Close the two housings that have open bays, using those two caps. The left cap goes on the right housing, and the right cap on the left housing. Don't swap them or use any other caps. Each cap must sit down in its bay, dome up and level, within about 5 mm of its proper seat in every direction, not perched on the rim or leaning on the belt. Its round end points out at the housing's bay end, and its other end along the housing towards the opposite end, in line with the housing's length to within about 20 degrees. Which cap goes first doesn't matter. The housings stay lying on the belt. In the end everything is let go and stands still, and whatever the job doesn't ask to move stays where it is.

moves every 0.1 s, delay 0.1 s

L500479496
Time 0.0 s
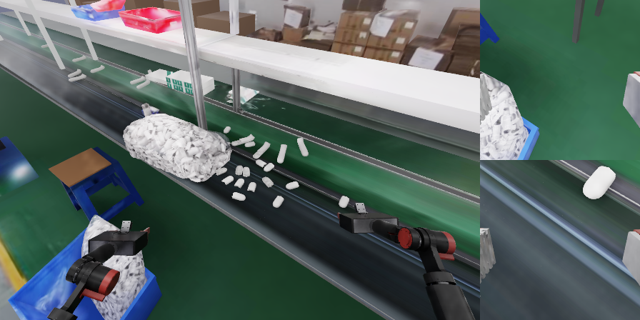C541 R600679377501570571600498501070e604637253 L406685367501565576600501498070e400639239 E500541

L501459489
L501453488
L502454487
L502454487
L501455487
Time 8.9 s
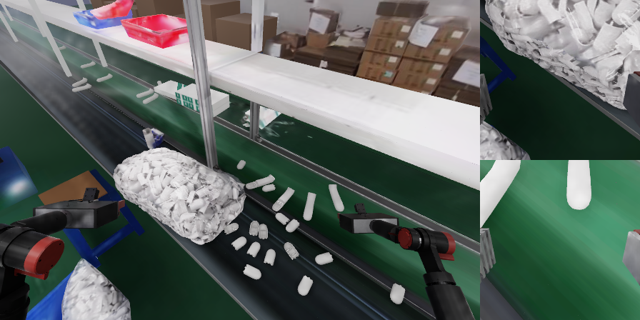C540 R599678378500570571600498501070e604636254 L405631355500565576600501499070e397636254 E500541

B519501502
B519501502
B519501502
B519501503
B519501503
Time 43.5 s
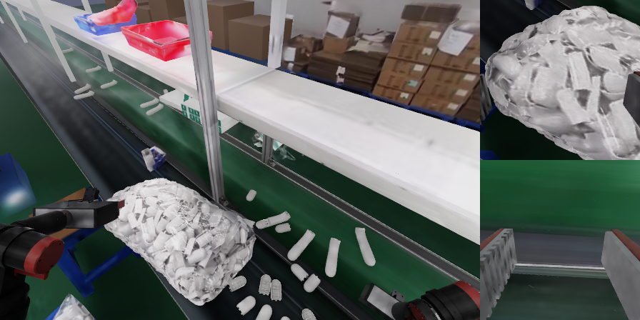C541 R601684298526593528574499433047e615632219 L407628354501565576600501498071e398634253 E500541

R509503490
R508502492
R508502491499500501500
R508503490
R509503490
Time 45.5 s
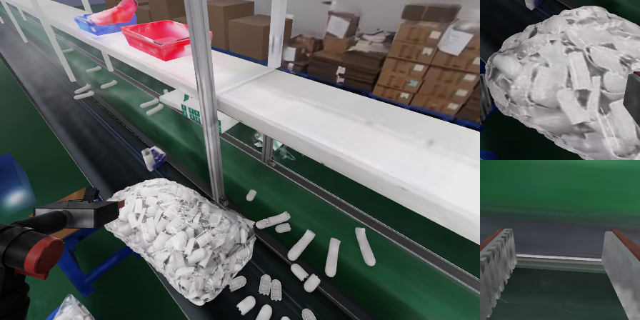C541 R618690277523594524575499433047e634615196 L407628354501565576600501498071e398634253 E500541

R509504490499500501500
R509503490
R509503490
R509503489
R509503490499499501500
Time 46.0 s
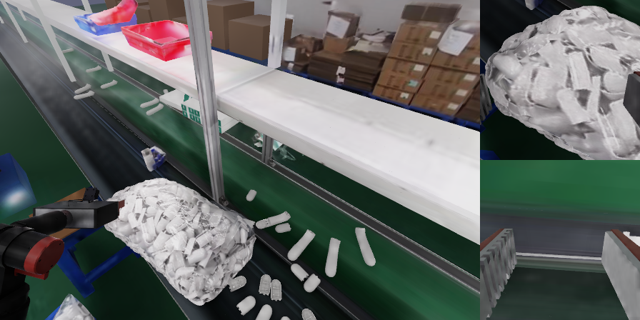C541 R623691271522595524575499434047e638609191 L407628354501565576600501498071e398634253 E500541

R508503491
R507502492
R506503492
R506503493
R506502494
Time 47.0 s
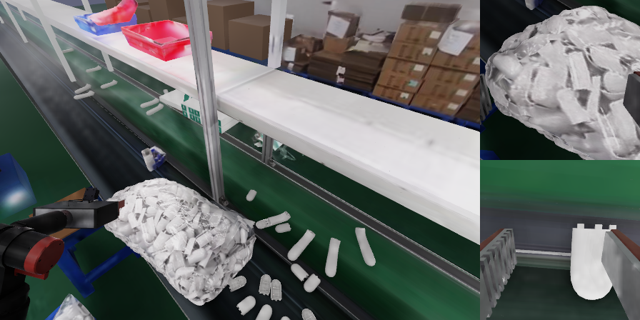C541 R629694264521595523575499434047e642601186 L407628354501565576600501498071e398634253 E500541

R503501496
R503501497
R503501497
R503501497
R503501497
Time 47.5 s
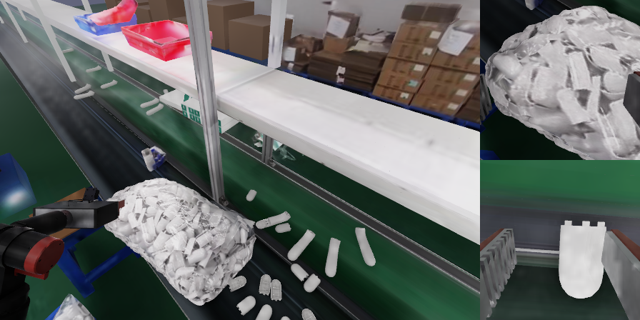C541 R631695262520595522575499434047e644598185 L407628354501565576600501498071e398634253 E500541

R503501497
R502501497
R502500497
R503500497
R503501497
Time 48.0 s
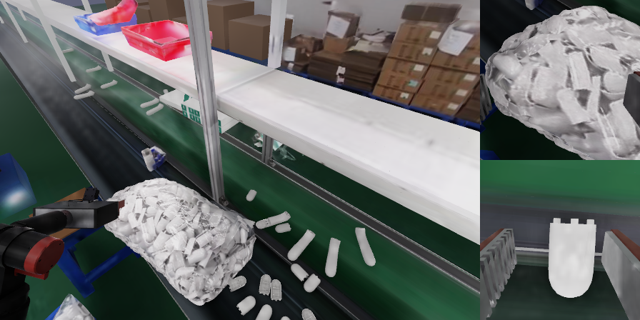C541 R632695261520595522575499434047e644596185 L407628354501565576600501498071e398634253 E500541

R502501498
hold
hold
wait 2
R500502500
R500503500
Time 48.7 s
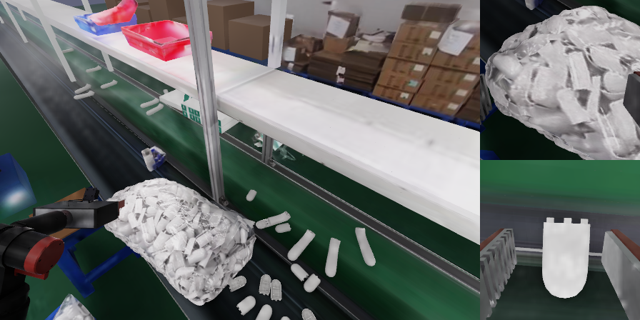C541 R633695260520595522575499434047e645596184 L407628354501565576600501498071e398634253 E500541

R500503500
R501504499500501501500
R501504499
R500503500
R500504500
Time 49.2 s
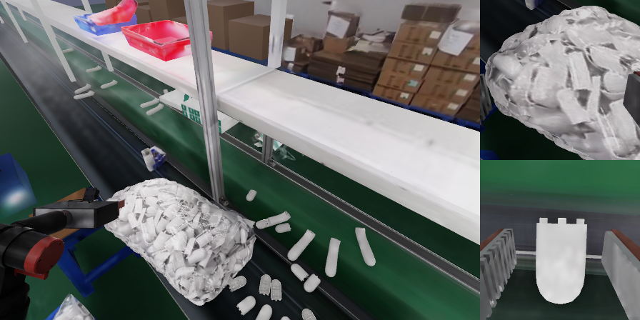C541 R633697259520596522575500433047e645596184 L407628354501565576600501498071e398634253 E500541

R501504500500501500500
R500504499
R500504499
R500503500
R500503500
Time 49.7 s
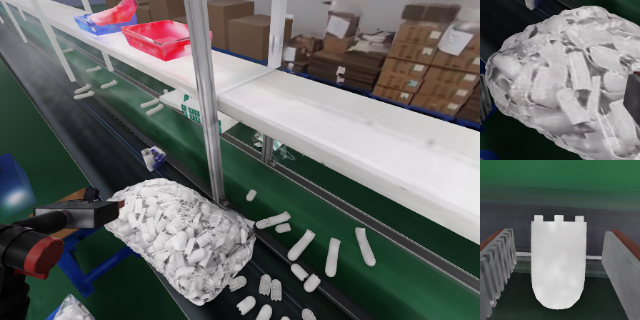C541 R633699259520596521574500433047e644597184 L407628354501565576600501498071e398634253 E500541

R501504500500501500500
R501504500
R500504500
R500504499
R500503499499501500500
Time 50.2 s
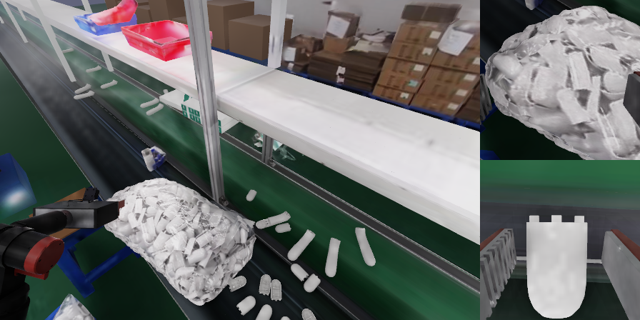C541 R634702259520596521573500432047e643598184 L407628354501565576600501498071e398634253 E500541

hold
hold
hold
hold
R500500500500500500495
R500500500500500500495
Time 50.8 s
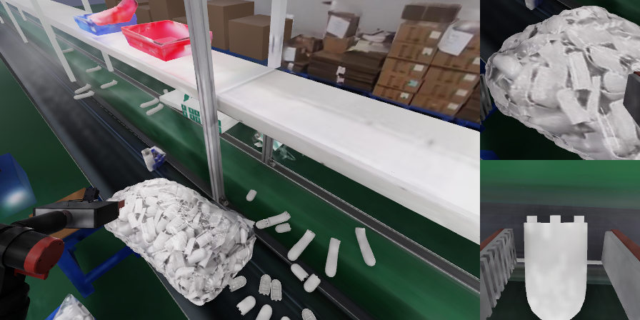C541 R634702259520596520573499431046e643599185 L407628354501565576600501498071e398634253 E500541

R500500500500500500490
R500500500500500500490
R500500500500500500490
R500500500500500500490
R500500500500500500490
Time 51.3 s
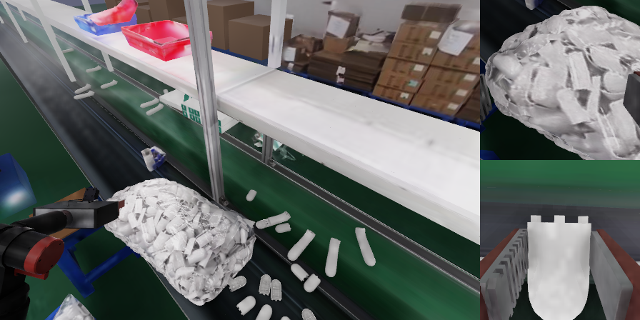C541 R634702259520596520573499431032e643599185 L407628354501565576600501498071e398634253 E500541

R500500500500500500490
R500500500500500500495
R500500500500500500495
R500500500500500500495
R500500501500500500505
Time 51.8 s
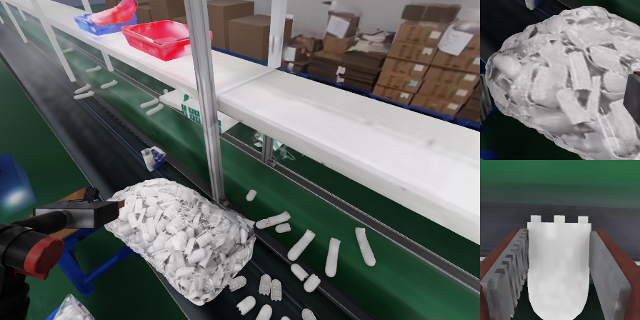C541 R634702259520596520573499431031e642599185 L407628354501565576600501498071e398634253 E500541

hold
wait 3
R499486501
R498472501
R489465512
R480462523
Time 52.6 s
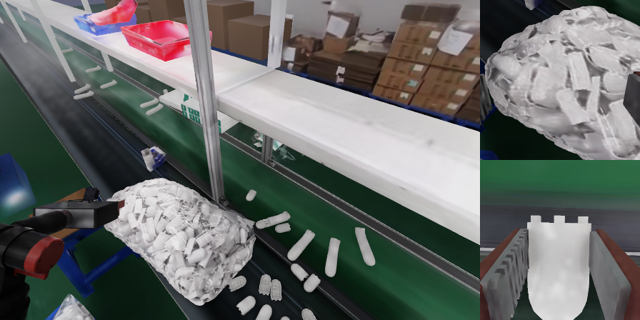C541 R632695260520596520573499431031e644598185 L407628354501565576600501498071e398634253 E500541

R477461528
R477461527
R487478516
R497495505
hold
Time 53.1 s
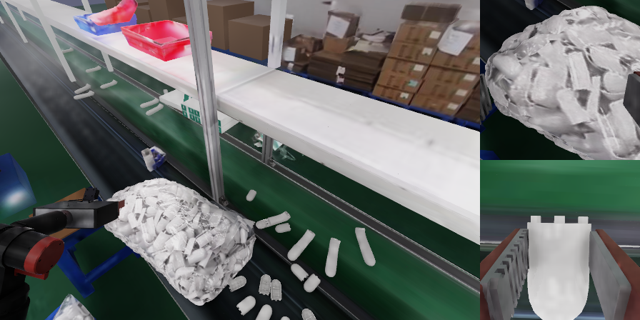C541 R623678271520596521573500431031e642608194 L407628354501565576600501498071e398634253 E500541

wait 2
R501502503501502500500e497503500
R500507510501506499500e487515506
R497513519501511499500e473530515
R490517529502514500500e460540524
R479518536502516500500e450544535
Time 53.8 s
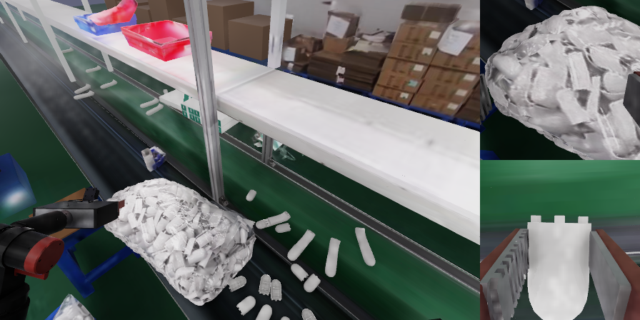C541 R623683277524595519564499423031e633616200 L407628354501565576600501498071e398634253 E500541

R466515541501517501500e441543547
R454509545500515502500e435536555
R444500547499512502500e433526560
R438490546499509502500e434514561
R439481543500506501500e440504555
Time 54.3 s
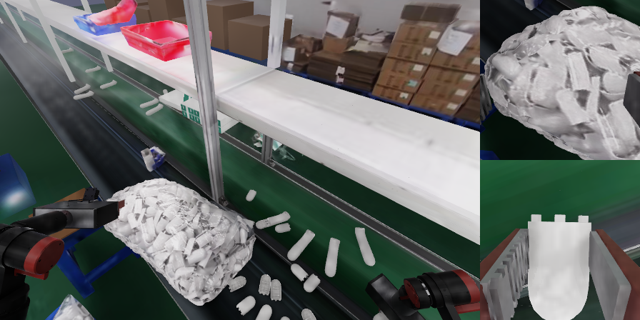C541 R601688299527596511540499409031e603634225 L407628354501565576600501498071e398634253 E500541

R446477535500503500500e449496546
R459478526500502500500e462493534
R475485515e478494519
R490494506e492498506
R498499501
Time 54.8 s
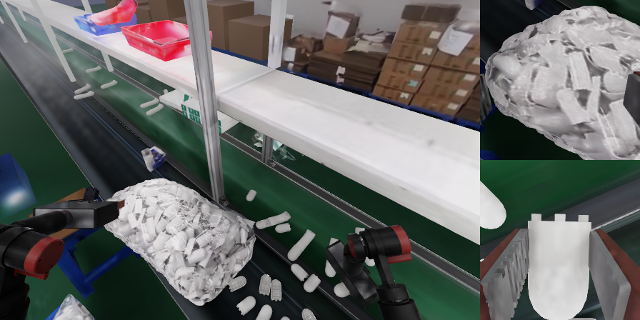C541 R580679314527596510536499407031e581634245 L407628354501565576600501498071e398634253 E500541

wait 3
B506501504
B511502508
B515503512
B518503513
B519503514
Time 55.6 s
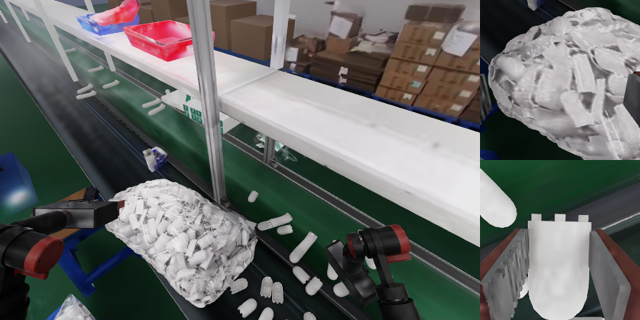C540 R574679313527596510537499407031e576634245 L401628351500565576600501499071e393634250 E500541

B519503515
B519503515
B519503515
B519503515
B519503514
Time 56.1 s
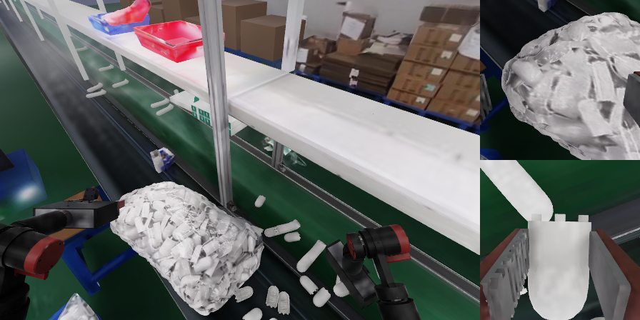C541 R579683316527596510537499407031e582638247 L406632354500565576600501499071e398638252 E500541

B519503514
B518504514
B518504515
B518504515
B519503515
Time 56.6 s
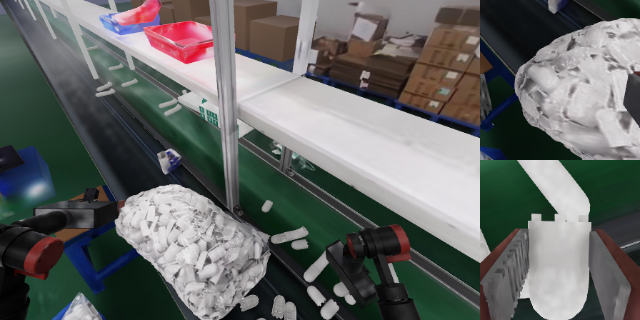C541 R574684318527596511538499408031e577639250 L400633354499565576600501500071e394639253 E500541

B519503515
B519503514
B519503514
B519503514
B519503515
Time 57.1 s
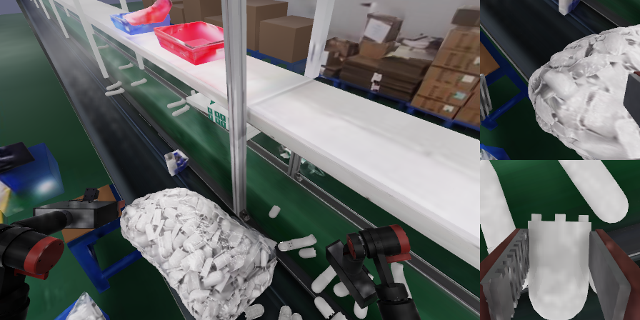C541 R577681315527596510536499407031e579636247 L405631354501565576600501498071e396636253 E500541

B519503515
B519503515
B519503515
B519503514
B518503514
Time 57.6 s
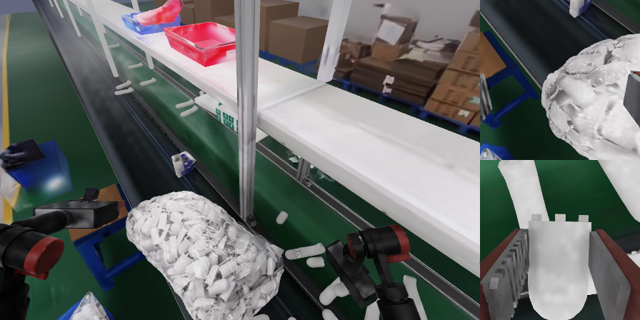C541 R576681317527596510537499407031e579636248 L403630355501565576600501499071e395636254 E500541

B518503514
B518503515
B519503515
B514502511
B509502507
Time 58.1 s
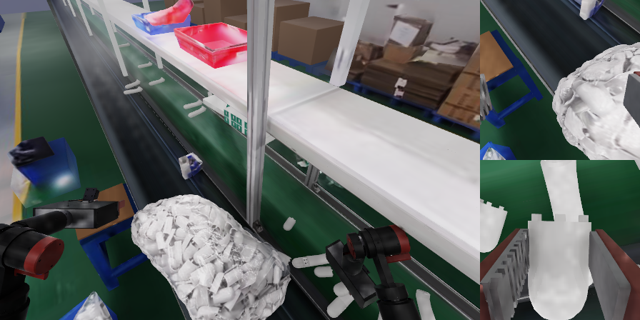C541 R576682317527596510537499407031e579637248 L403632355500565576600501499071e395637253 E500541

hold
hold
hold
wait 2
R498501502e499499502
R491503508500502501500e497498509
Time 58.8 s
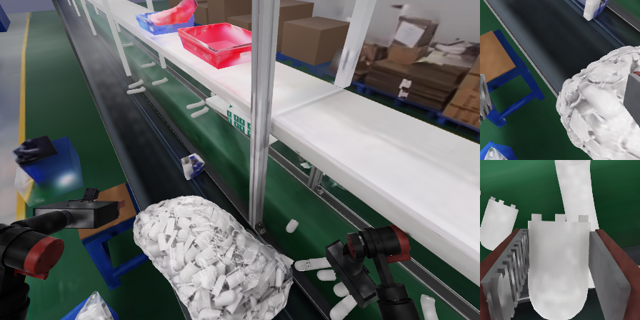C542 R578684316527596510537499407031e580638249 L405633354500565576600501499071e397638252 E500541

R481506516500504502500e494495518
R474508523500504502500e491493526
R469509525500505502500e489490530
R467508526500506501500e488487534
R468506527499507500500e487484536
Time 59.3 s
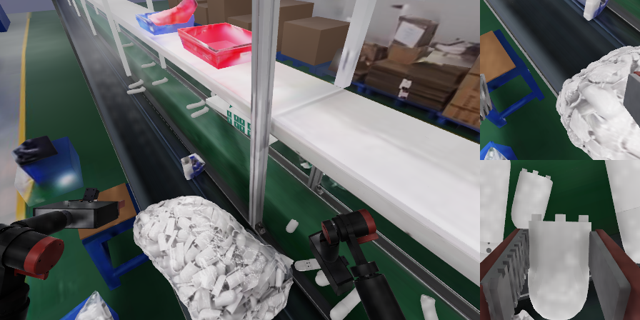C542 R566688326525596507528500404031e576635260 L405633354500565576600501499071e397638252 E500541

R471504526500508500500e486481535
R475502522500508499500e488481531
R481502518500507498500e489481528
R486500515501506498500e491483522
R491499511501505498500e493486517
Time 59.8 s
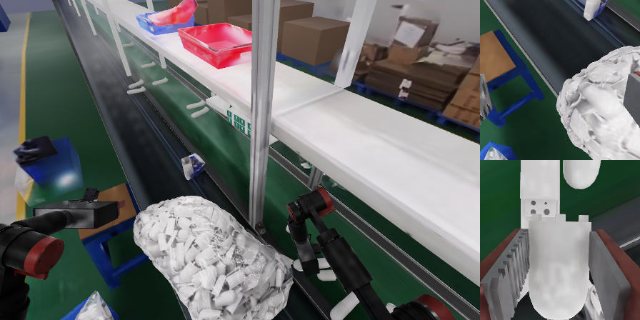C542 R553691338528596503513499401031e570626276 L405633354500565576600501499071e397638252 E500541

R495499507500503498500e495491511
R498499503e498496504
hold
hold
hold
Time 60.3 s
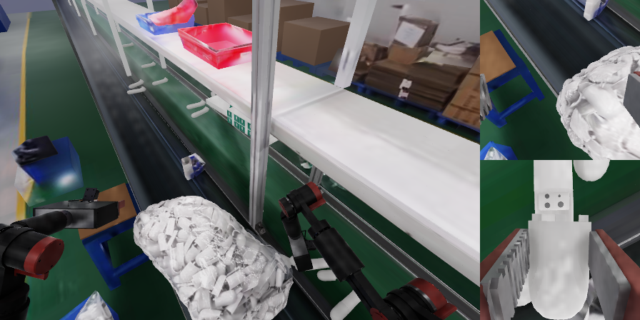C542 R551691340530595502509499400031e568622281 L405633354500565576600501499071e397638252 E500541

hold
R505509501e503503498
R514527504500498500500e507506495
R515530504500497500500e508506495
R508515500e505504497
R502502500
hold
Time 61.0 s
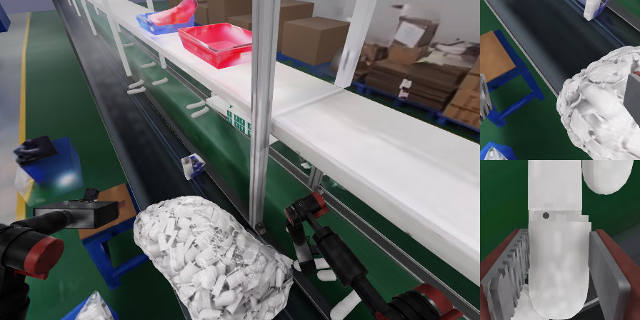C542 R555700341530595503512499401031e570624279 L405633354500565576600501499071e397638252 E500541

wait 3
R501502500
R501503500
R501503500
R501504500
R501504500
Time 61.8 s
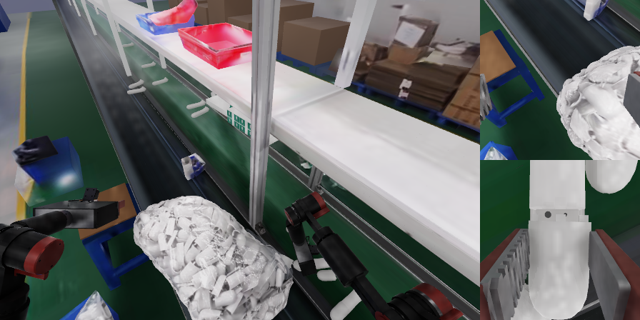C542 R555701341530595503512499401031e570624279 L405633354500565576600501499071e397638252 E500541

R501503501
R501504501
R500503500
R500501500
R500502500
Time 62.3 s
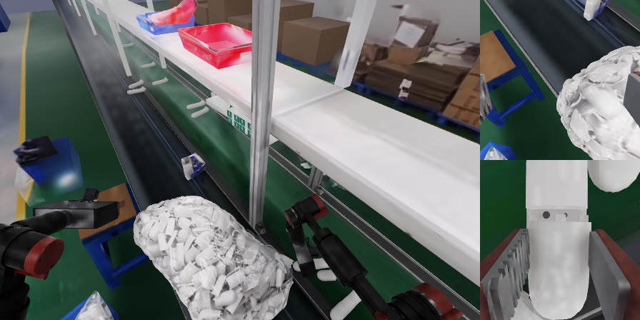C542 R556703341530595503512499401031e570624280 L405633354500565576600501499071e397638252 E500541

R500502500
R500502500
R500500500
R500500500
hold
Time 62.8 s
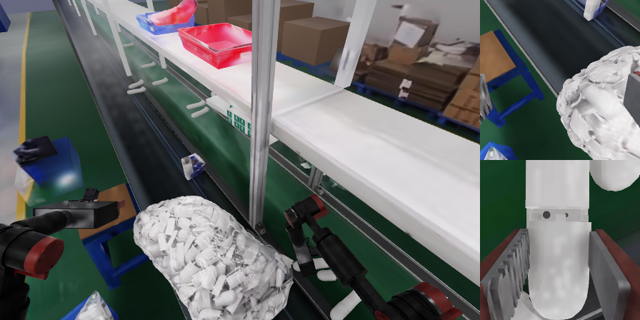C542 R555703341530595503512499401031e570624280 L405633354500565576600501499071e397638252 E500541

R500499500
R500498500
hold
hold
hold
hold
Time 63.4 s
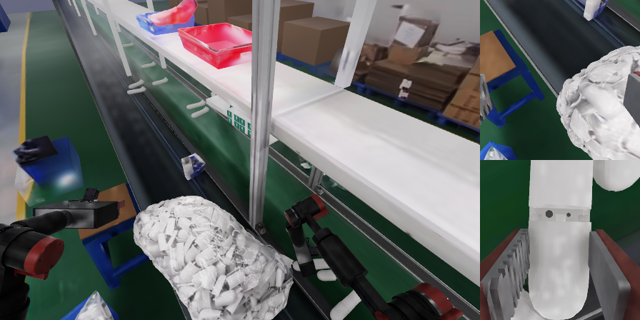C542 R555703341530595503512500401031e571624280 L405633354500565576600501499071e397638252 E500541

R501499500
R502498500
R503498500
R504499500
R504500500
R503500500
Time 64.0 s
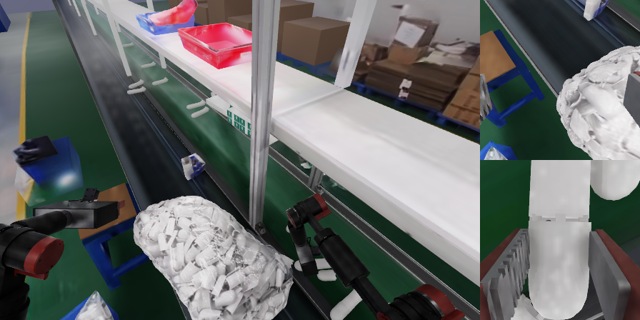C542 R557702342530595503512500401031e571624279 L405633354500565576600501499071e397638252 E500541

R502500500
R502501500
hold
hold
hold
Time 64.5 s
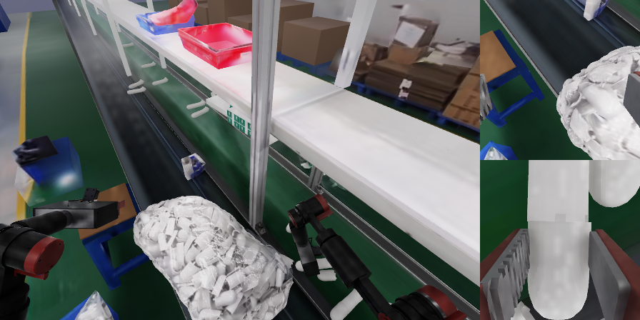C542 R558703341530595503512500401031e572625279 L405633354500565576600501499071e397638252 E500541

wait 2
R500501501
hold
R500501501
R500502500
R500500500
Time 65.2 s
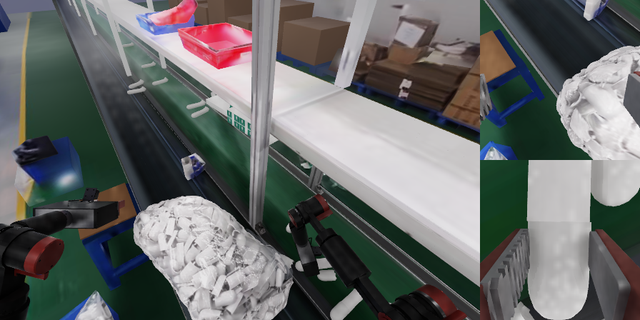C542 R558703342530595503512499401031e572625279 L405633354500565576600501499071e397638252 E500541

R500500500
hold
R500500500
R500498500
R500498499
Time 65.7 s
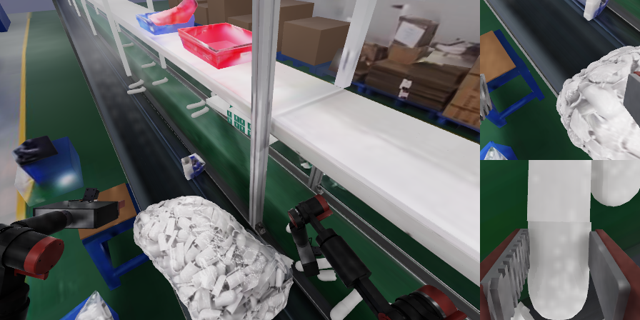C542 R558703342530595503512500401031e572625279 L405633354500565576600501499071e397638252 E500541

hold
hold
hold
hold
R500500500500500500514
R500500500500500500507
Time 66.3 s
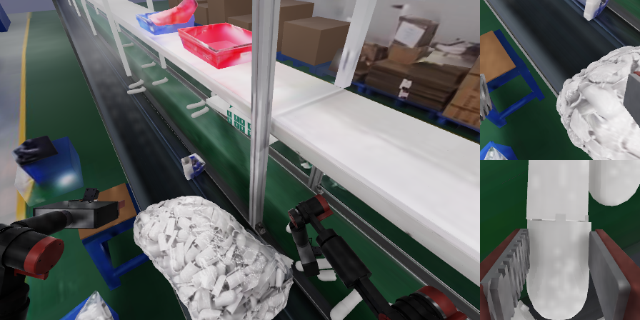C542 R558703341530595503512500401034e572625279 L405633354500565576600501499071e397638252 E500541

hold
hold
hold
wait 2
R500485500
R500471500
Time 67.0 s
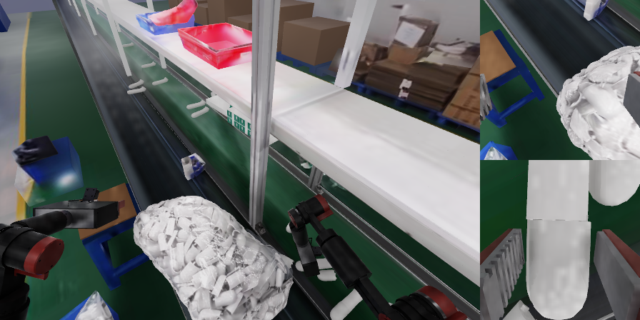C542 R558702341530595503512499401038e572625279 L405633354500565576600501499071e397638252 E500541

R491464500500500500509
R483461498500500500509
R488477499
R497495500
hold
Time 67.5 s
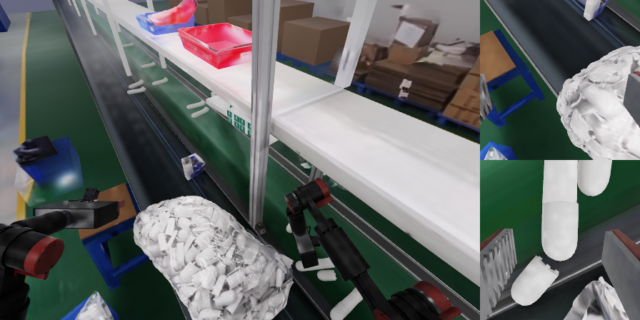C542 R553687341529596504512500401047e570623280 L405633354500565576600501499071e397638252 E500541

hold
hold
hold
hold
hold
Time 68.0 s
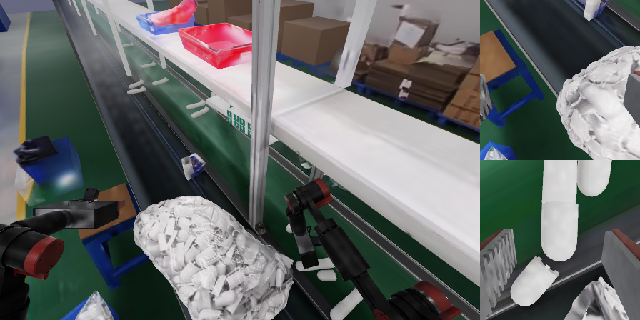C542 R554687341529596503512500401047e570623280 L405633354500565576600501499071e397638252 E500541

hold
hold
hold
hold
hold
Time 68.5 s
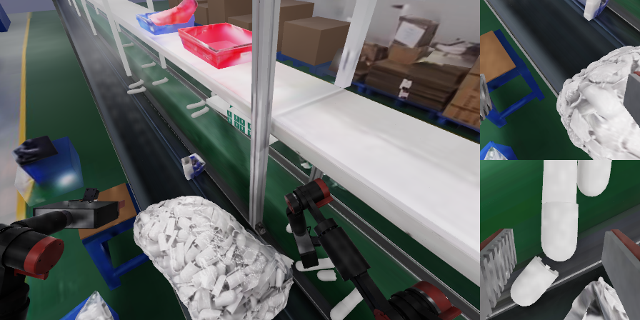C542 R554687341529596503512500401047e570623280 L405633354500565576600501499071e397638252 E500541

hold
hold
hold
hold
hold
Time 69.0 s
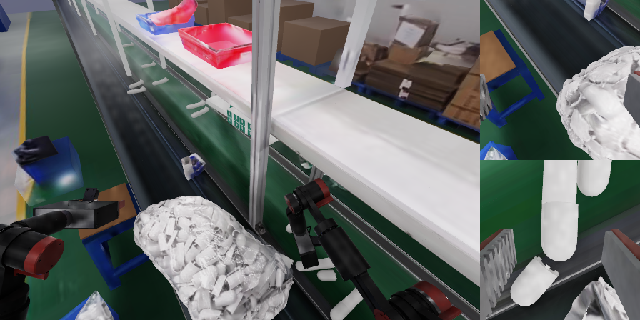C542 R554687341529596503512500401047e570623280 L405633354500565576600501499071e397638252 E500541

done
